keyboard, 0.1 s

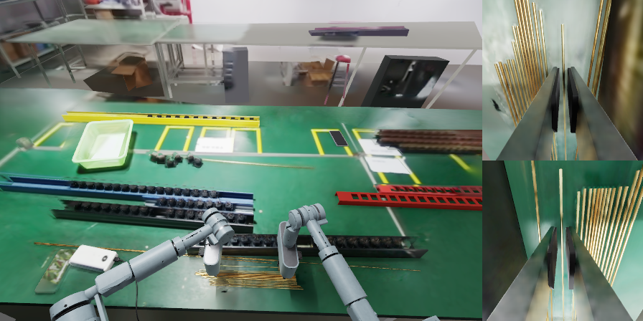R 157 858 377, 0 100 1, -4 1 -100, 9. L -84 858 384, -1 100 0, 5 0 100, 8. Base. Camera 871, 1 66 75, 100 -1 0

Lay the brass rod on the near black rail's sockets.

R> x9 L> s1 x8
